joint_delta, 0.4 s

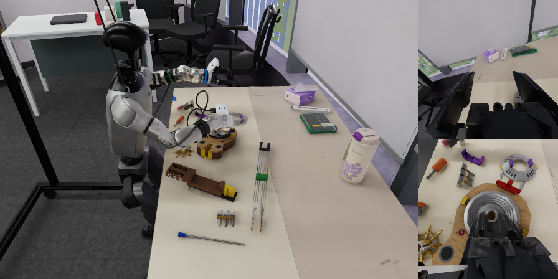R joints -64 -15 40 28 4 32 67, 314 73 54, -9 70 -70, 100 7 -5, 23. L joints -11 58 10 -11 -43 29 12, 373 334 177, 97 20 -14, 16 -94 -29, 69. Camera 257 -963 768, 1 81 -59, 100 -2 0

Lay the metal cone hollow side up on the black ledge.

R506509503530498473491484 L500500500500500500500499
